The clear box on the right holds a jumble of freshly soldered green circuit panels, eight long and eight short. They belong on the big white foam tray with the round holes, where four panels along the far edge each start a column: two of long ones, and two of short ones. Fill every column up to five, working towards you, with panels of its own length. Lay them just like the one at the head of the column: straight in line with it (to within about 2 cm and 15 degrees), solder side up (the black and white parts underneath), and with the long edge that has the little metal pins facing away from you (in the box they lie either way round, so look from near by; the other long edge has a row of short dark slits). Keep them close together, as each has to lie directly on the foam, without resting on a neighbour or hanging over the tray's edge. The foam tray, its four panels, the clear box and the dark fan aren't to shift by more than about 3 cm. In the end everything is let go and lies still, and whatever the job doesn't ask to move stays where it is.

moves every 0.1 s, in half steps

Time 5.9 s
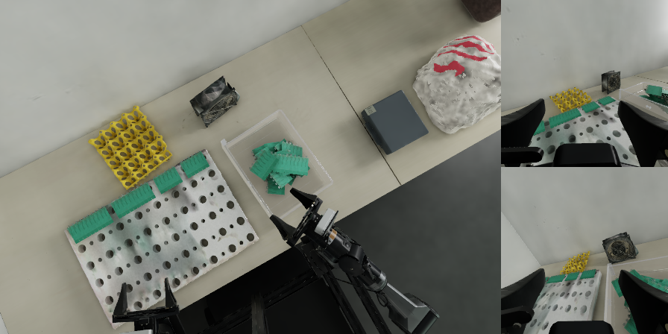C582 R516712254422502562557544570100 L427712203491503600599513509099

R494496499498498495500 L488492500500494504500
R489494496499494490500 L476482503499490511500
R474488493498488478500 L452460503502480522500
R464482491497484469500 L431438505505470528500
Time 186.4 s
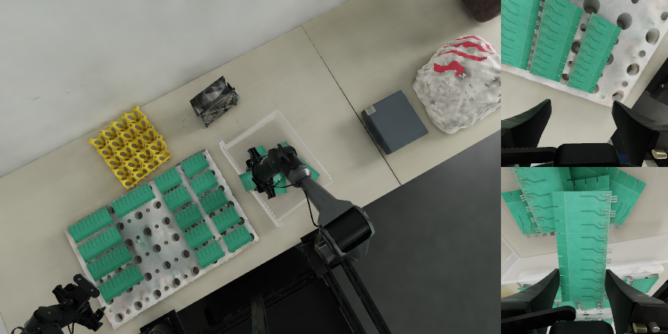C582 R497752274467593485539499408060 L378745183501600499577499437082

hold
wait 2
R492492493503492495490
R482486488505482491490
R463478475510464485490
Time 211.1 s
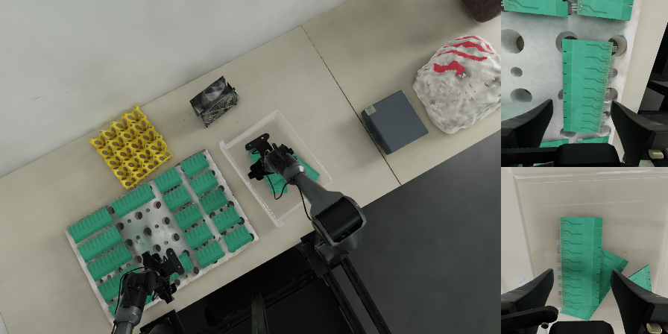C582 R510765287493600507585502552077 L428762199503600494552494415078

R486532513506498489500 L501524498
R490520510505498496500 L501514498
R491510509505496498500 L499510497
R492502507 L500506496
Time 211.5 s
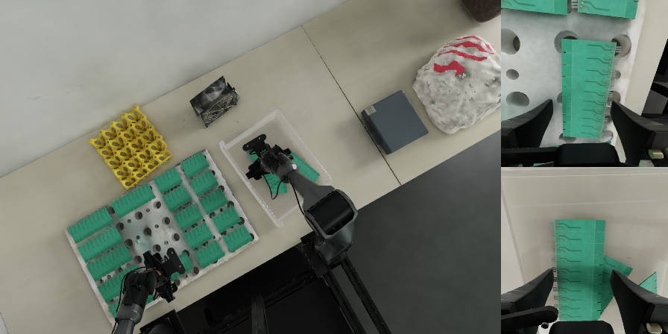C582 R509769288496600508585499553077 L428764199503600495552494415078

R493498505 L500506496
R494498503 L500506496
R495498502 L500506496
R496498503 L499504497
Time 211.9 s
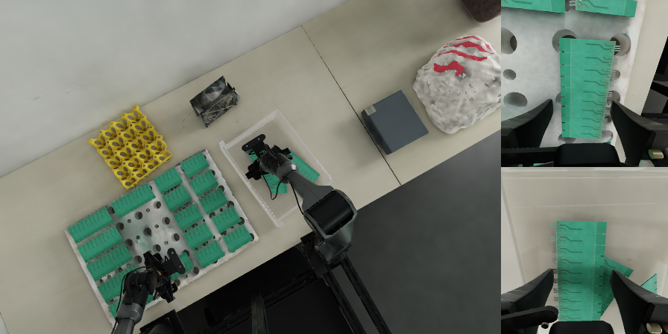C582 R509769288497600509585498553077 L428764199503600494551493414078

R496498503
R496498503
R496498503
R498498504
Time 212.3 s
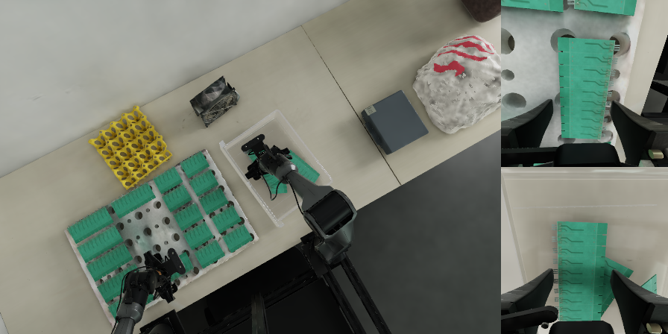C582 R508769288497600509584498554077 L428764199503600493551493414078

hold
hold
hold
hold
L502500501500500500473
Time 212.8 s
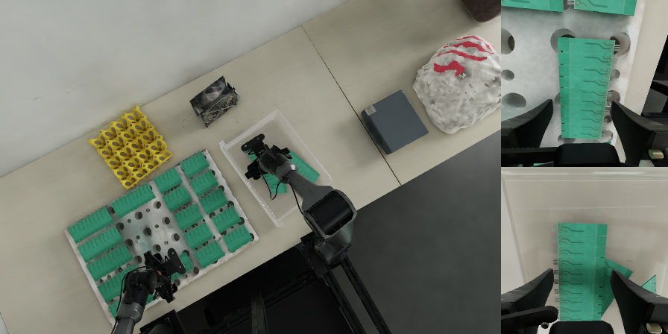C582 R508769289497600509584498554077 L428764199503600493551493414078

L500500500500500500473
L500500500500500500487
L500500500500500500492
L500500500500500500492
L500500500500500500492
L499488502
L500478504
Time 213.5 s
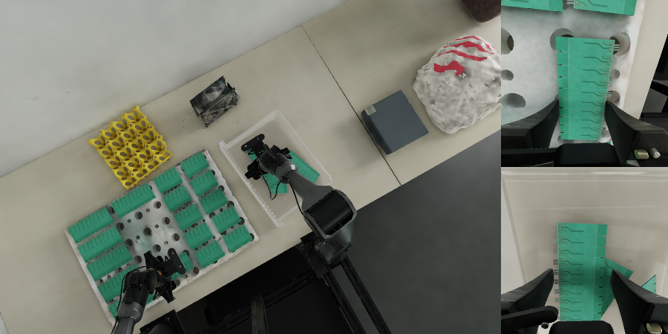C582 R508769289497600509584498554077 L428764199503600493551492414060

L496460516500492500490
L491444525500482500490
L486450538501452503490
L482462545500424504490
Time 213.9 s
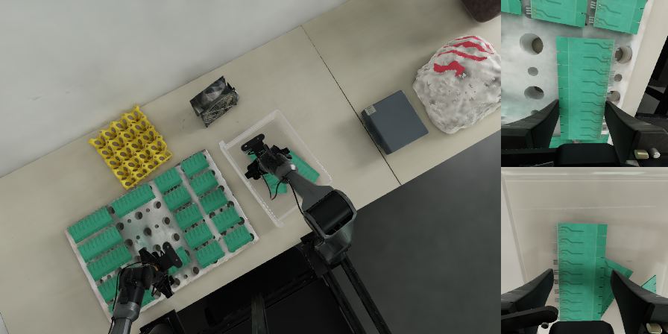C582 R508769289497600509584498554077 L427758204504600494563493422059

L480474548501406507490
L478482547499400506490
L478488545497400505490
L476490544497400505490
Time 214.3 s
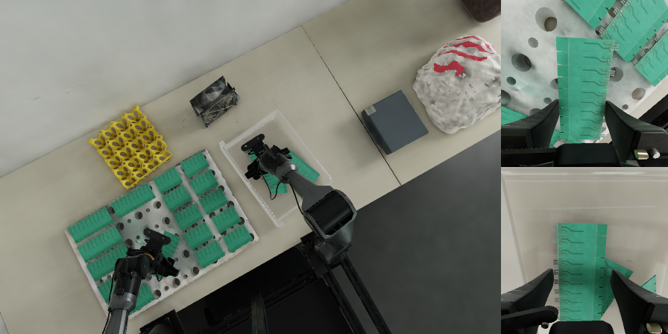C582 R508769289497600509584498554077 L425755212504600496594495467059

L476490544499400506490
L476492544499400506490
L473492545499398506490
L473494545500398504490
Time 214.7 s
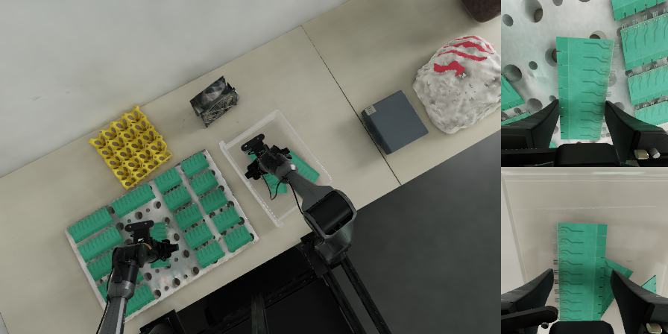C582 R508769289497600509584498554077 L422755220503600497597497523059

L472494542500400504490
L472494542500400504490
L471494541500400504490
L471496541503400504490
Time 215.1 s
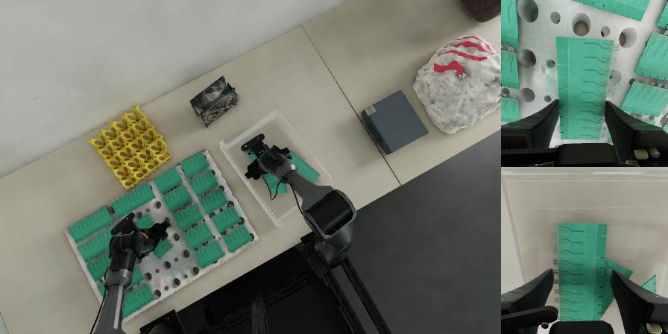C582 R508769289497600509584498554077 L420755227503600499575499566059

L471496541503400504490
L471496541503400504490
L468498542504400502490
L468498542504400502490
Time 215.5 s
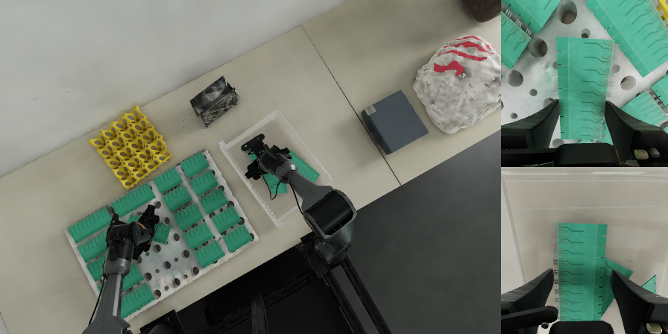C582 R508769289497600509584498554077 L416756235502600501521498598059

L467500539504400502490
L467500539504398502490
L469502535504408502490
L471502532504418502490
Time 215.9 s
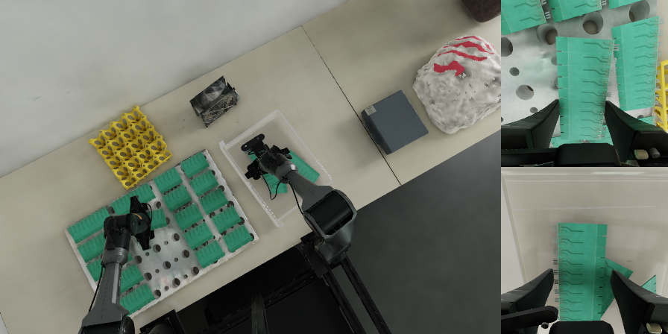C582 R508769289497600509584498554077 L412757241500600504468497595059

L474514527502444501490
L475524525502464501490
L479522518501484503490
L482514515503492504490
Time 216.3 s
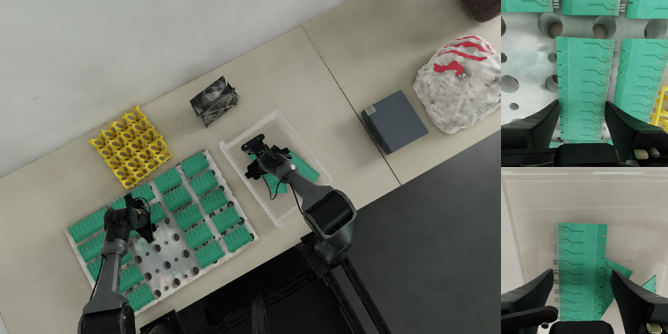C582 R508769289497600509584498554077 L410762243500600502450499587059

L486502513503496504490
L488496509
L487494507
L487492507
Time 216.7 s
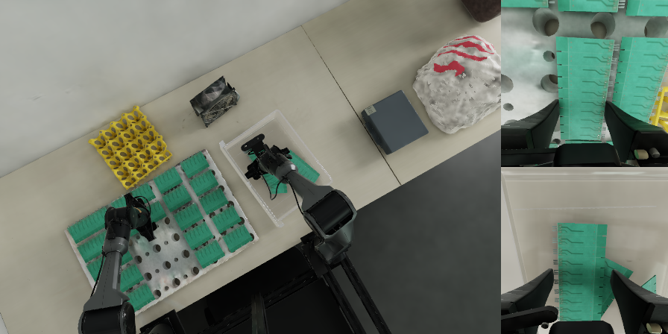C582 R508769289497600509584498554077 L410763244500600502450498586059

L487492507
L488492505
L491494504
L494496503
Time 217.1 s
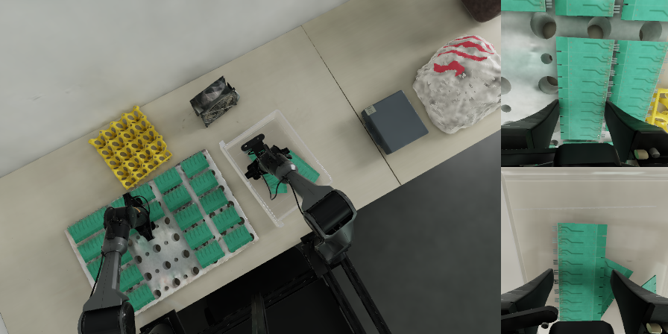C582 R508769289497600509584498554077 L409762245498600503449497586059

L496496503
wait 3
L502504496
L503510495499500497490
L501510494
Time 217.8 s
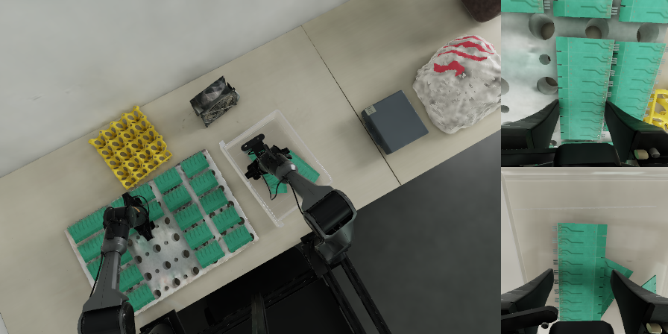C582 R508769289497600509584498554077 L408762245498600503449496586059

L502512492
L504510493
L506510494
L506508494
L505508491
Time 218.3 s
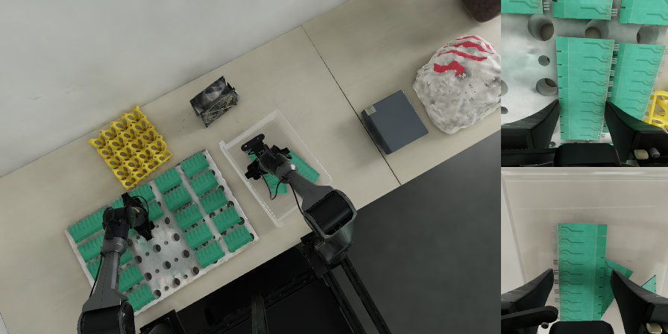C582 R508769289497600509584498554077 L408762245498600503448496586059

R500500500500500500474 L507508492498500499514
R500500500500500500474 L506508494498500499507
R500500500500500500486 L505506496
R500500500500500500492 L505504496
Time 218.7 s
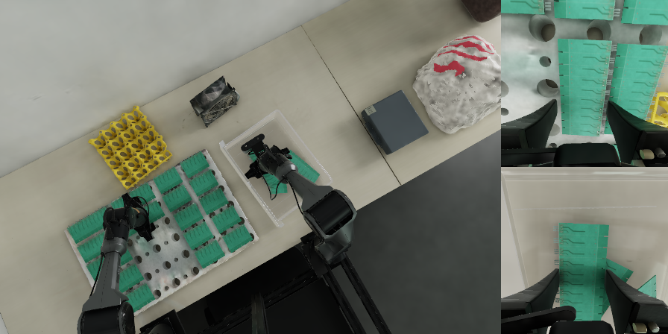C582 R508769289497600509584498554060 L408763244498600503449496586066

R500500500500500500492 L504504497
R500500500500500500492 L503502499
hold
R500488500 L501486498
R498476499 L499470497
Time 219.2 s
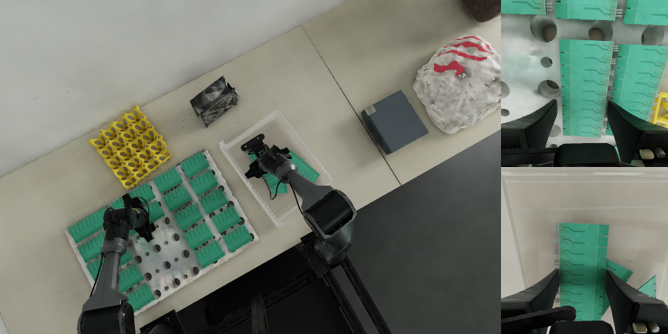C582 R508769289497599509584498554060 L408763244498600503448497586066

R493444496 L485456482500512500500
R488414493500500500460 L470444467499526502500
R463388480501492503490 L450448454496552503500
R441376465499484502490 L439462441494570503500
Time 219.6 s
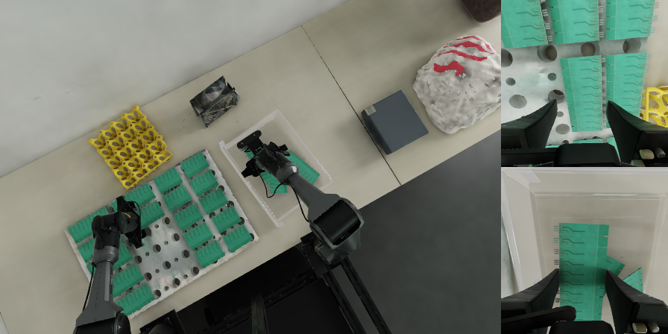C582 R504756288496599510583498556060 L403756240498600503465496594066

R409400450499466502490 L435472435494584503505
R385428439496452503490 L438474434494588503505
R374458426495442504490 L445474433495590502509
R371478420495438504490 L448476433495590502506
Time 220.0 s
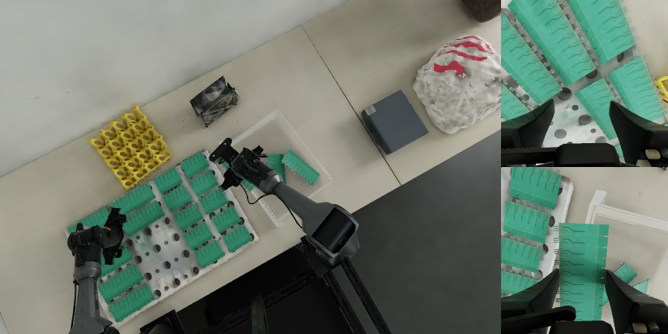C582 R485744279492599508565499576060 L393753230498600501514499599075

R376494409495436502490 L453478433495590502508
R379500404496436503490 L455478432495590502506
R387504394496438503490 L461478430496590500500
R393506388495438504490 L465480431497590501500
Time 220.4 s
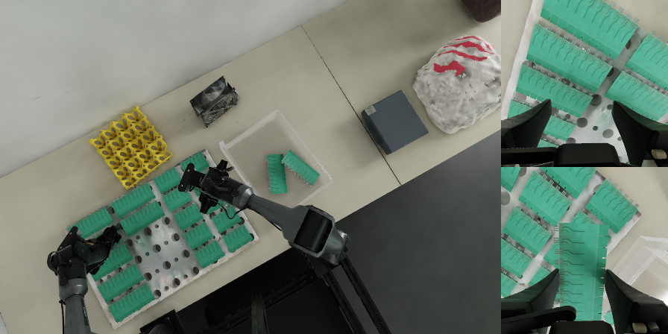C582 R464744264488599503533501594059 L385750219499600499560502580082

R401510382495440504490 L468482430497590501500
R408512376495440504490 L472482430497590501500
R417514370496440503490 L477482430496590498500
R422514364496440503490 L480484429496590498500
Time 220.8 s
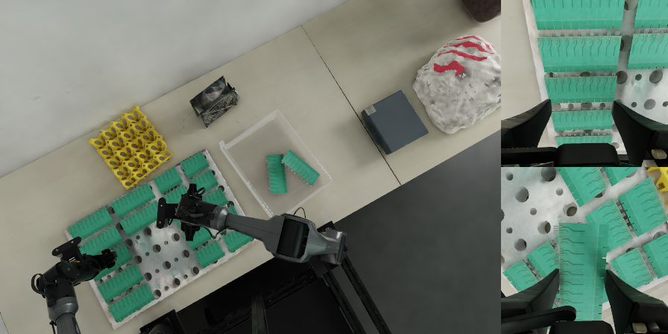C582 R448747244486599497499503600059 L380748208499600498592502540082

R432516358495442504490 L484486430496590498500
R440518355495444504490 L488486430498590499500
R451520352494444503490 L493486430498590499500
R456522348495446502490 L496488429498590499500
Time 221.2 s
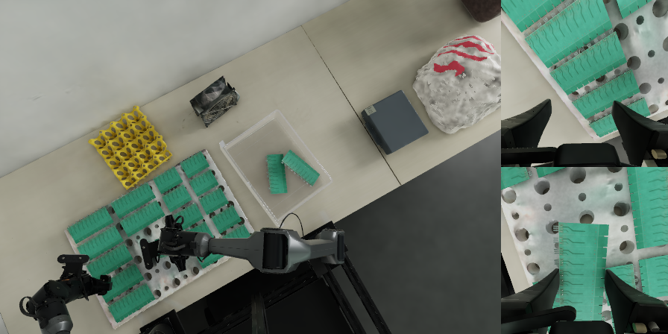C582 R437751220486598490467504594059 L378746196499600498599501490082

R465526364495454502490 L499490436499584497500
R473528380497462501490 L501492441499578497500
R477536417498478499490 L504492452499566497500
R480542445498490499490 L506492460499554497500
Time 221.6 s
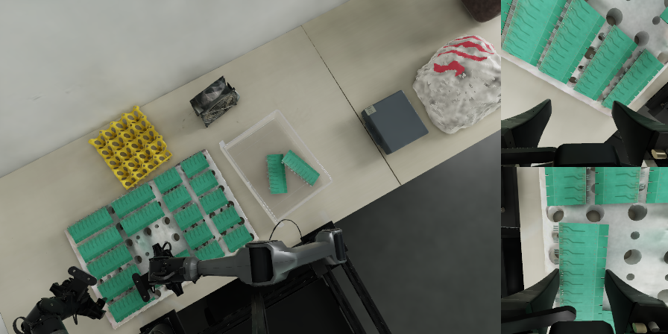C582 R432758202488598487449506586059 L377746187499600498586500449082

R488534473 L507494470499538497500
R492522489 L508494477499528497500
R492506493 L508496486499514497500
R493498496 L507496492501506498500
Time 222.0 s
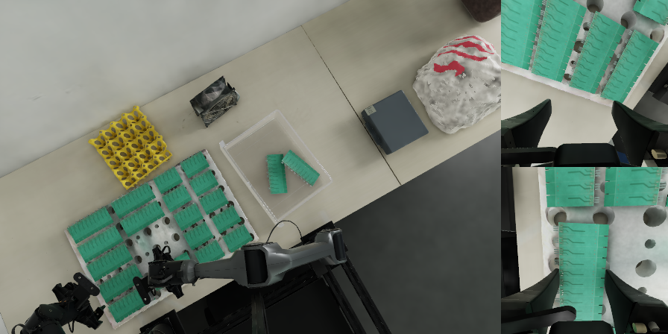C582 R432762200490599487448506585059 L377745184499600498577499437082

R495496497 L506496494
R496496498 L505496496
R496494498 L505496496
R496494498 L504496497
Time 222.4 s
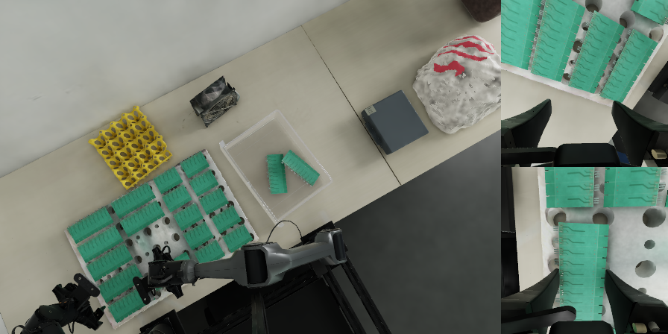C582 R432762200489599487448506585059 L377745184499600499577500437082

R496496498 L504496497
R498496499 L504498497
R498496499 L503498499
R498496499
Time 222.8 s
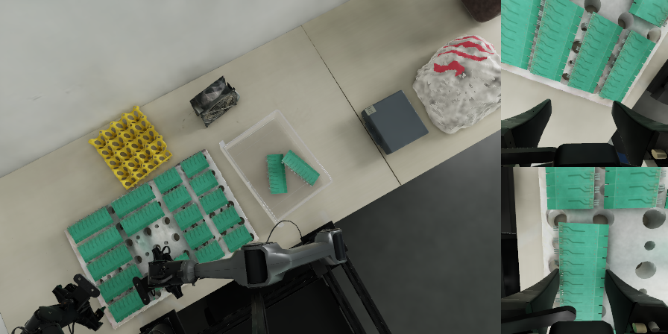C582 R431762199489598486448506585059 L378745183500600499578499437082

hold
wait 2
R500504500503498504490
R500510500505498507490
R502514501504498505490
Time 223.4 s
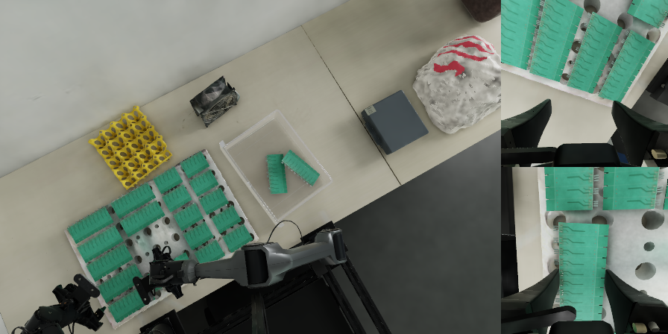C582 R431763199487598486448505586059 L378745183500600499578499437082

R502512501
R504506502
R505506503
R505506503503498499514
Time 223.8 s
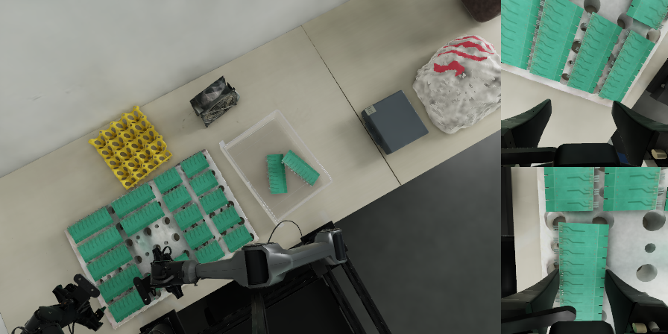C582 R431764199486598486448505586060 L378745183500600499578499437082

R505506503503498499510
R505506503503500499507
R504504502
hold
